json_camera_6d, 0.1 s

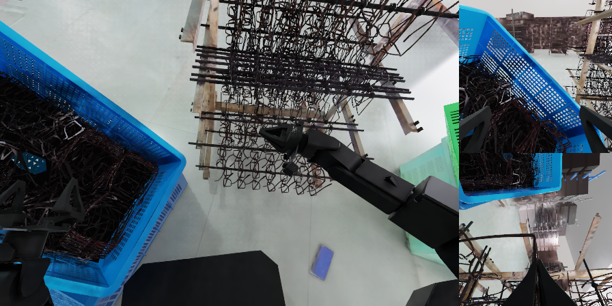R 94 -58 516, -95 -31 12, 8 -56 -83, 2. L -381 67 390, -7 -89 45, 99 -3 10, 99. Camera 1137, 8 -47 -88
{"right": {"position": [0.094, -0.058, 0.516], "rotation": [-0.317, 0.771, -0.552, 0.079, -0.559, -0.825], "gripper": 0.002}, "left": {"position": [-0.381, 0.067, 0.390], "rotation": [0.073, -0.458, -0.886, 0.995, -0.027, 0.097], "gripper": 0.099}}

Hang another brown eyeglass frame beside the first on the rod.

{"right": {"position": [0.100, -0.071, 0.551], "rotation": [-0.315, 0.810, -0.495, 0.076, -0.499, -0.863], "gripper": 0.000}, "left": {"position": [-0.382, 0.067, 0.390], "rotation": [0.074, -0.457, -0.887, 0.995, -0.028, 0.097], "gripper": 0.099}}
